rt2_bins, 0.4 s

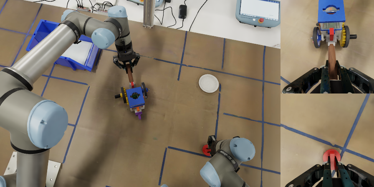R 340 -453 34, 0 0 -100, -93 -36 0, 13. L 642 22 99, -38 -20 -90, -42 91 -3, 23. Camera 256 -122 972, 30 7 -95, 22 -98 0

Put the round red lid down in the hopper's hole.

0 128 128 140 128 129 128 255 128 128 128 128 128 128 255
